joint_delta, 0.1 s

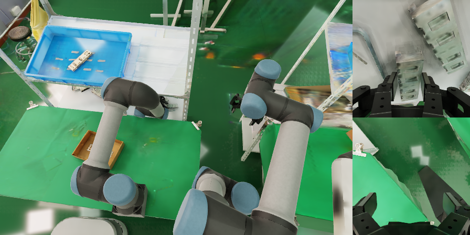R joints -203 -118 117 -88 -91 18, 319 -245 557, -2 -1 -100, -66 -75 3, 85. L joints -190 -18 87 -180 -120 -112, 711 132 33, 23 -55 -80, 97 15 18, 30. Camera -158 37 1311, 51 1 -86, 6 -100 3

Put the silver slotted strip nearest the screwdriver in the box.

L500479523474494492470
